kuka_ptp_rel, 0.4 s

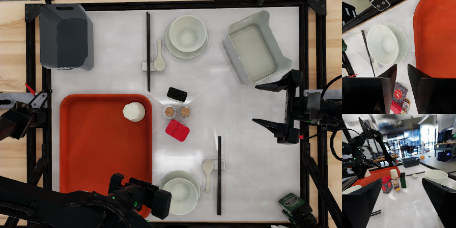R joints -3 6 1 1 6 9, 31 -215 173, 15 99 -6, 97 -16 -17, 79. L joints -31 110 83 -40 -9 72, -204 62 96, -7 -41 -91, 17 89 -42, 19. Camera 6 -9 697, 0 3 -100, -1 -100 -3

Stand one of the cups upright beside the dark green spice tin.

R: GRIP(79.8)
L: PTP_REL {A1 14.13, A2 -6.38, A3 -0.70, A4 -15.87, A5 6.22, A6 15.22}
L: GRIP(75.0)
